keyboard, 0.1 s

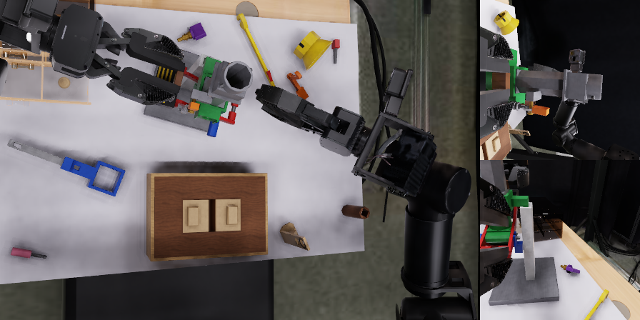R 259 680 130, -77 46 44, 46 88 -12, 27. L 102 636 145, 96 13 -24, -24 -2 -97, 21. Camera 876, 30 95 4, 95 -30 0

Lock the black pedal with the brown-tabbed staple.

R> x1 L> x21
